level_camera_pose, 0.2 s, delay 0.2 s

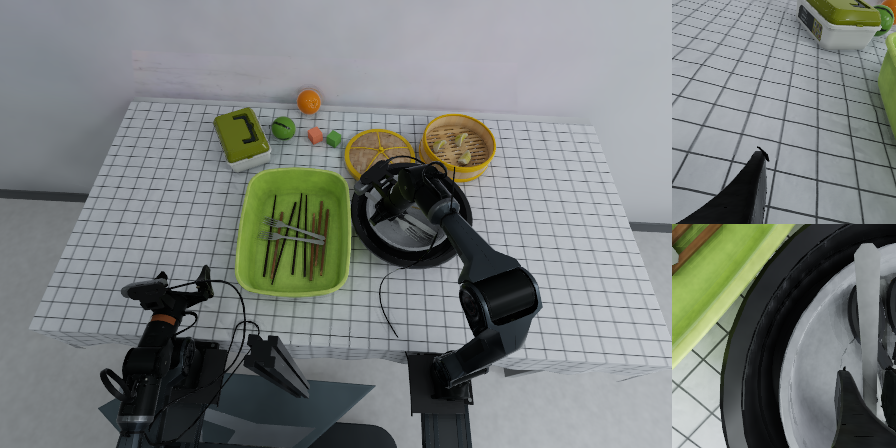R 135 773 455, -8 96 27, 74 -12 66, 17. L -339 790 292, -1 37 93, 98 -19 9, 100. Camera 908, 1 88 47, 100 -1 0
R534693364492596527574488566017 L415698323499537593598481509100

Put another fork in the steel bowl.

R544711364482594529545481587000
